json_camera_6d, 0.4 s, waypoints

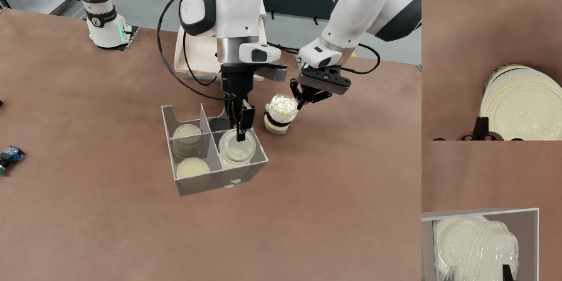R 70 -19 527, 6 88 47, 27 44 -86, 45. L 298 -118 674, -8 59 80, -94 -31 13, 1. Camera 567, 9 -58 -81
{"right": {"position": [0.070, -0.019, 0.527], "rotation": [0.962, -0.176, 0.210, 0.268, 0.436, -0.859], "gripper": 0.045}, "left": {"position": [0.298, -0.118, 0.674], "rotation": [-0.326, 0.745, -0.582, -0.942, -0.311, 0.129], "gripper": 0.001}}

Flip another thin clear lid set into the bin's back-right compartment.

{"right": {"position": [0.072, -0.016, 0.525], "rotation": [0.963, -0.159, 0.219, 0.267, 0.417, -0.869], "gripper": 0.060}, "left": {"position": [0.295, -0.111, 0.677], "rotation": [-0.321, 0.750, -0.578, -0.943, -0.311, 0.120], "gripper": 0.000}}
